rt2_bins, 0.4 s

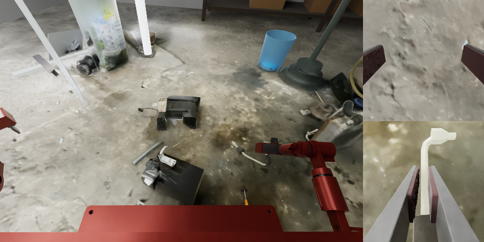R 595 -424 86, 54 -8 -84, -14 -99 1, 9. L 582 772 216, 33 29 -90, 65 -76 0, 87. Base. Camera 109 -1 815, 69 0 -73, 0 -100 0

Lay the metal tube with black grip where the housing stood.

0 155 185 104 128 129 126 255 128 128 128 128 128 128 19 128 128 129
